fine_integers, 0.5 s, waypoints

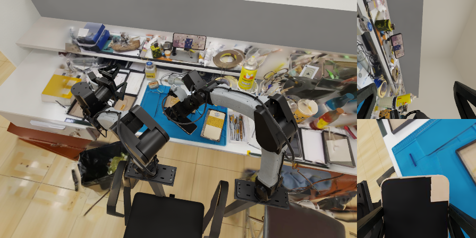R 242 175 124, -7 62 -78, 85 -38 -37, 76. L 279 399 276, 96 -29 0, 0 1 100, 97. Camera -216 69 838, 52 10 -85, 19 -98 0
24219,17523,12367,-21723,-12411,-3488,7552,27869,39914,27604,13258,9952,9777,9703

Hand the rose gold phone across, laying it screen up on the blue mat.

23693,21819,6821,-21980,-19520,-4562,5960,27913,41039,28114,13151,10159,9974,9820
